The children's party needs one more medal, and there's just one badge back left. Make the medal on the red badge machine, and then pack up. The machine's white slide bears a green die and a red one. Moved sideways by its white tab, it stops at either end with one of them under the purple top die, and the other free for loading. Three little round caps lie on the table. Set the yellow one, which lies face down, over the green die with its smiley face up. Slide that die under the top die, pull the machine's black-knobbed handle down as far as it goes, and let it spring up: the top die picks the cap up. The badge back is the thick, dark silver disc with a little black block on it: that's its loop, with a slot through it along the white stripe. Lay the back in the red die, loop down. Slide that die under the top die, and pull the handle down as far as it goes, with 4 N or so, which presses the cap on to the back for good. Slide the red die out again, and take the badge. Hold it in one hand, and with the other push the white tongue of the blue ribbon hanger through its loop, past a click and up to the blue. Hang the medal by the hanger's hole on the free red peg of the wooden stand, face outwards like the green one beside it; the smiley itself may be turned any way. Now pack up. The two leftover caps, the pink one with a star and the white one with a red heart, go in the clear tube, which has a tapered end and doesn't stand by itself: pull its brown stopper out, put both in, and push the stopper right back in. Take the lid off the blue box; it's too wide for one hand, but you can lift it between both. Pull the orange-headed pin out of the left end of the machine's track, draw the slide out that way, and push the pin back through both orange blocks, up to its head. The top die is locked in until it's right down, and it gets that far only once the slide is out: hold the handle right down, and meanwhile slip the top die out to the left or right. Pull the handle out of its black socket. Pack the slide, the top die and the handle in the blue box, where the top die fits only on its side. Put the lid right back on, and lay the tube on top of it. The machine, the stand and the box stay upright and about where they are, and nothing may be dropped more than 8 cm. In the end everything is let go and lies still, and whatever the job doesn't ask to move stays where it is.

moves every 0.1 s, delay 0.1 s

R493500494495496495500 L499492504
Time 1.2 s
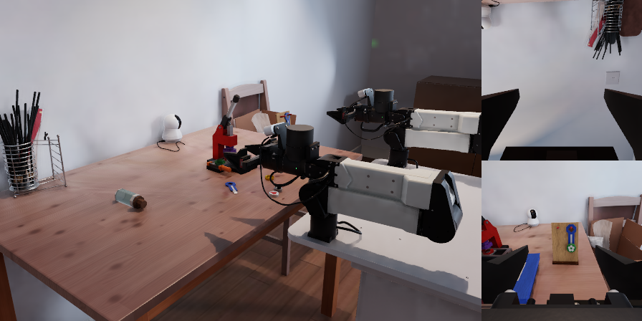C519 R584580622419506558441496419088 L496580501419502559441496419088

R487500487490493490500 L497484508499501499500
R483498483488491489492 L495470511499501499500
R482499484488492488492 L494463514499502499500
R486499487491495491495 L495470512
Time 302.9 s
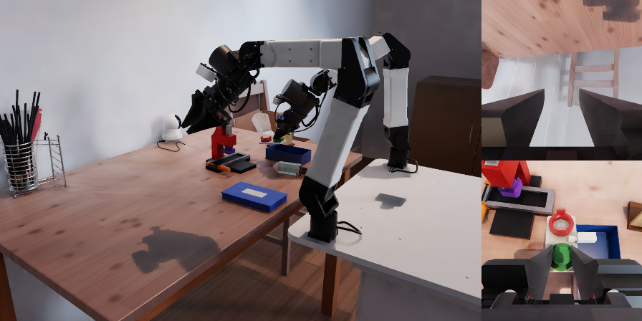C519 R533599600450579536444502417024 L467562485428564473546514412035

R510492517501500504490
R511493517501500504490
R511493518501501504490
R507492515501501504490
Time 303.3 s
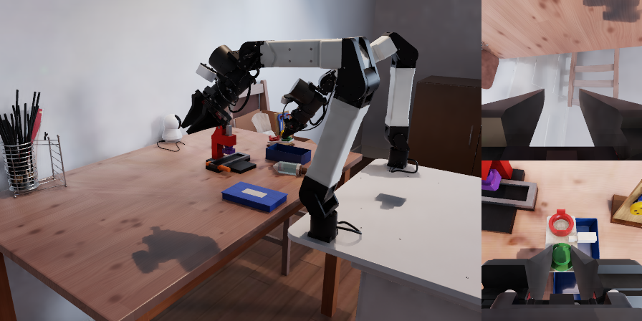C519 R541601607451580536443502418024 L467562485428564473546514412035

R501491510502500504490
R497495506502500505490
R495498504502500505490
R494498505502500505490
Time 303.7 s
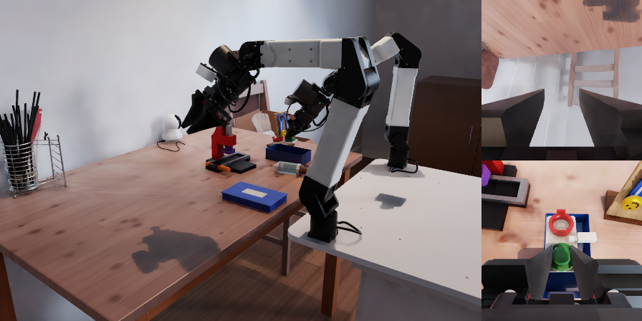C519 R544602609451580535443502418024 L467562485428564473546514412035

R493497505502500505490
R493498505502500504490
R494498504502500504490
R494498504502500504490
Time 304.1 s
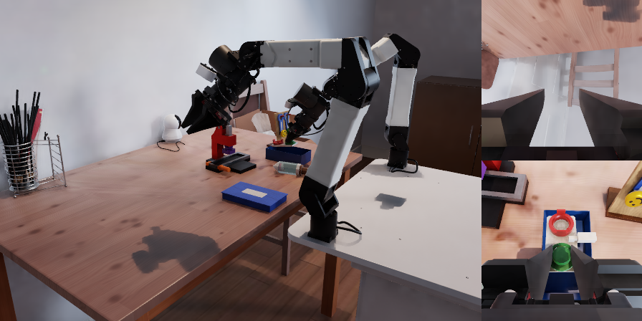C519 R544605609451580535444502417024 L467562485428564473545514412035

R494495504501501504490
R493493505501501505490
R493491504502501505490
R493491504502501504490
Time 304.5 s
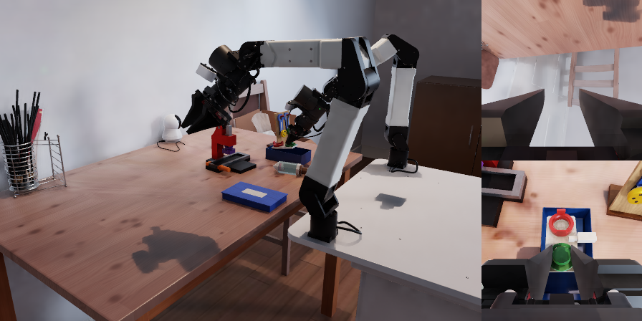C519 R544607609451580535444502417024 L467562485428564473546514412035

R494491504502500504490
R494490504502501504490
R495491504502501504490
R497494503
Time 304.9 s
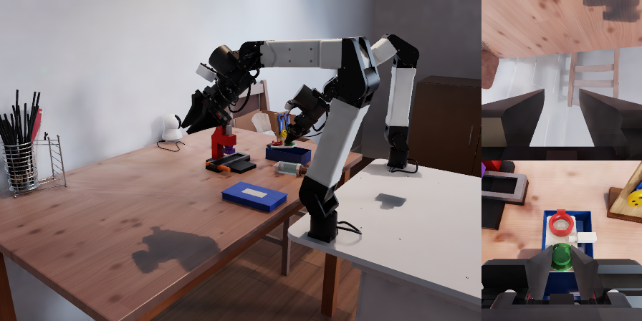C519 R543606609449578536443501417024 L467562485428564473546514412035

R498496502
hold
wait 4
R500503500
R500506500
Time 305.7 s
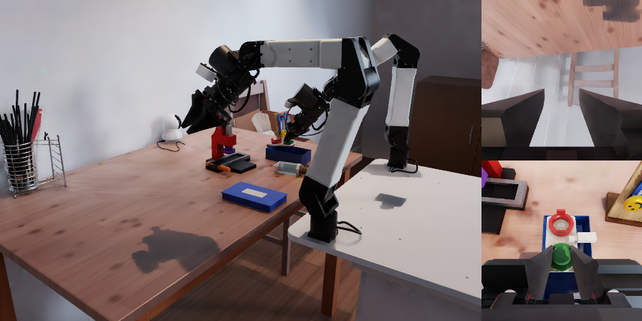C519 R542604610448577537443501418024 L467562485428564473546514412035

R500509500
R501509500
R501509500
R501510500
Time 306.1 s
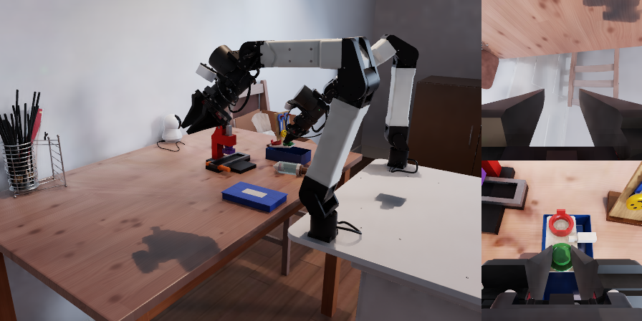C519 R542606610447576537443501418024 L467562485428564473546514412035

R501510500
R500509499
R500509498
R500508498
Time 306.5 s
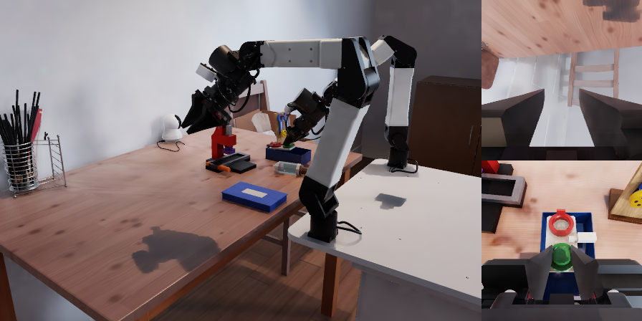C519 R542609610447576537443501418024 L467562485428564473546514412036

R500508498
R499509496
R500510497
R500510497
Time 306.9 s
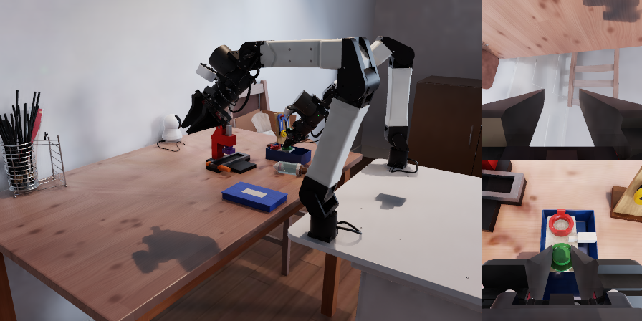C519 R542611610448577537443501418024 L467562485428564473546514412036

R501509498
R501510498
R501510498
R501509498
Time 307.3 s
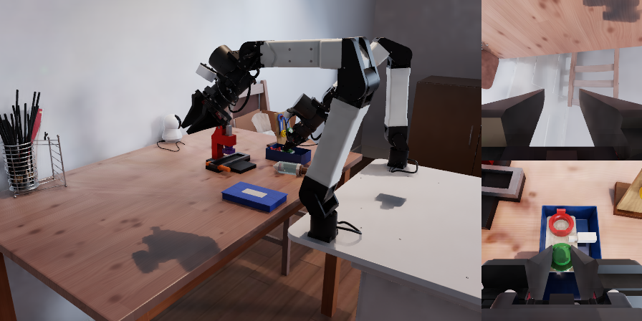C519 R542614610448577537443501418024 L467562485428564473546514412036

R500509499
R500510499
R501508498
R502508498
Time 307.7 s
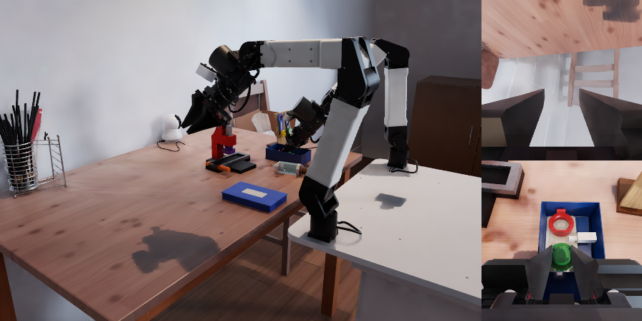C519 R541616610448576537443501418024 L467562485428564473546514412036

R501509499
R501511499
R501511499
R500500500500500500490
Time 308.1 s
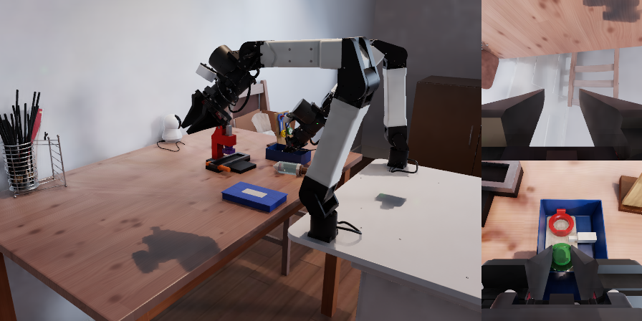C519 R541617610447576538443501418024 L467562485428564473546514412036

R500500500500500500490
R501502500
R501502500
R501502500
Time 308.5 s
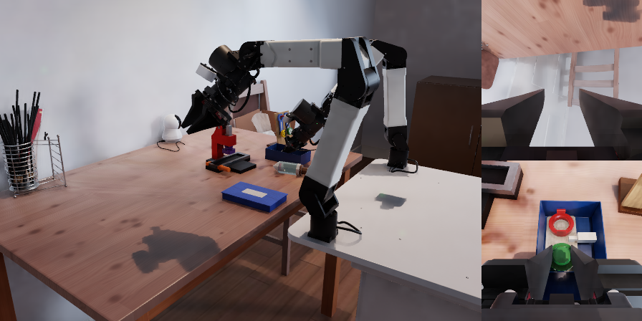C519 R541617610446575538443501418024 L467562485428564473546514412036

R501502499500500499514
R501502500
R501503500
R501504498499499499492
R501503497499499499490
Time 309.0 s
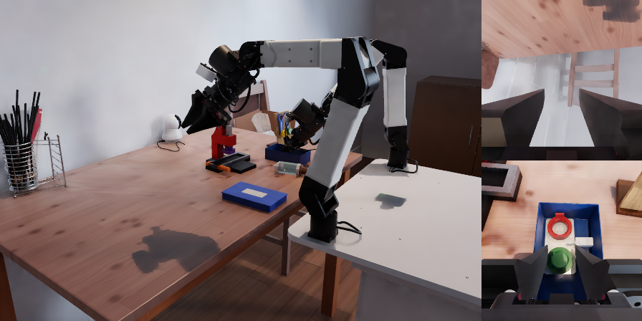C519 R540617611447575539442501418033 L467562485428564473546514412036

R501503498499499499494
R501502499
R502502499
hold
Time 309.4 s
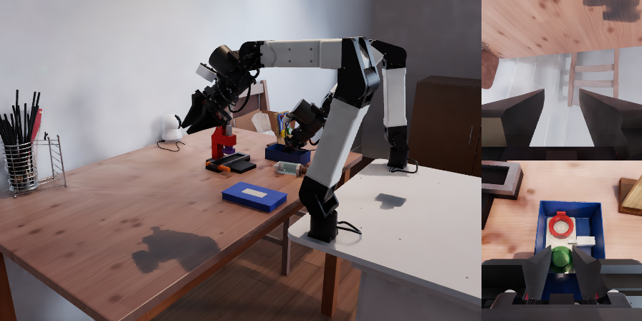C519 R540617610447575538443501418027 L467562485428564473546514412036

hold
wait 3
R501493499 L504499511500504499500
R503486498 L508498522499508499500
R504479496 L513496531499511498510
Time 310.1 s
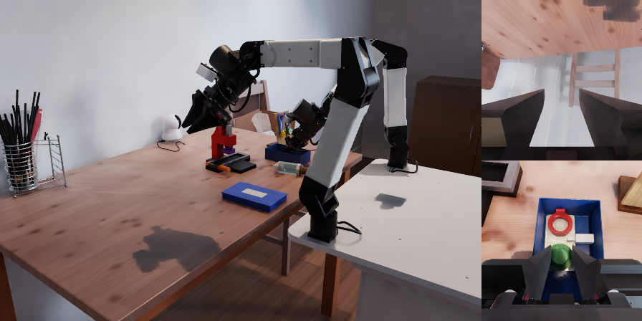C519 R541616610447576538443501418027 L468562488427564475543514411036

R505477495 L515495533499511498510
R506477496 L516494534499511498506
R505486498 L510496520499507499500
R502487500500497500500 L510495519499507499500
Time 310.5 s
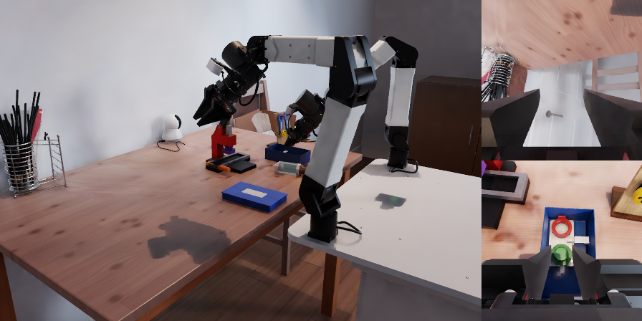C519 R543608608446576537444501417027 L473560500426566485529512405045

R500483501499493500500 L514493526498510499500
R497478500498490500500 L517492533498512498500
R498486499499493500500 L511495520499507499500
R498490500499491500500 L512495519499507499500
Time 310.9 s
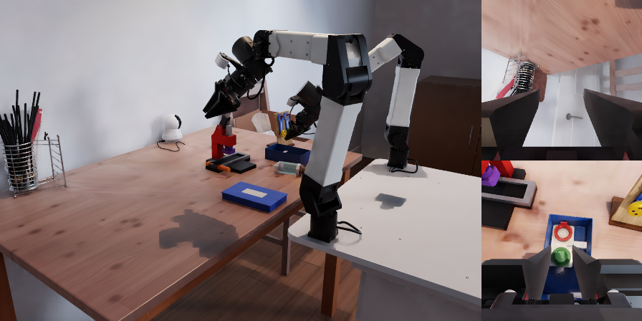C519 R543602609443576531451499413027 L478558511426567495516510402045

R496488501499489500500 L515493526498510499500
R493483502499487501500 L518491533498512498500
R495489500500491501500 L512495519499507499500
R496492500500490501500 L512496519499508499500
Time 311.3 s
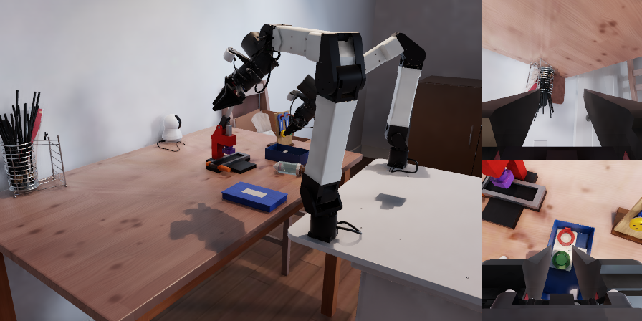C519 R541598610440577523462498407027 L483555521426567503504508400045

R494491501500488502500 L515494526498511499500
R492488502500486504500 L518492534498513498500
R494491500500491503500 L512496521498508498500
R494491500501491503500 L512498521498509498500
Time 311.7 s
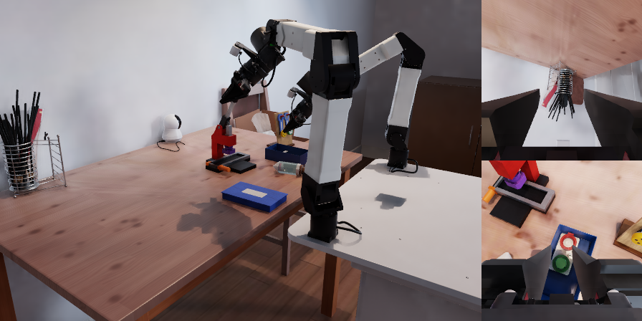C519 R540596610437576515474497404027 L488553530427568510493507401045

R492489501501489505500 L515496528498511499500
R491489502501486505500 L518495536498514498500
R493492501501490504500 L511498522498509498500
R493491500502490505500 L510500522498509499500
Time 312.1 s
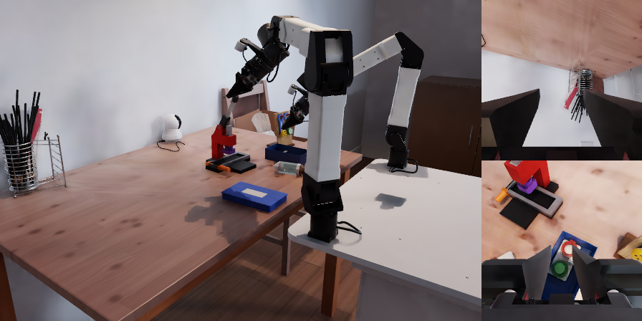C519 R538593611432573507486497401027 L492551540430569518480505402045

R492490501502489506500 L512499530498511499500
R491488502502487507500 L515499538499514499500
R493491500501491505500 L509500524499509499500
R495495499501495503500 L508501525499509499500
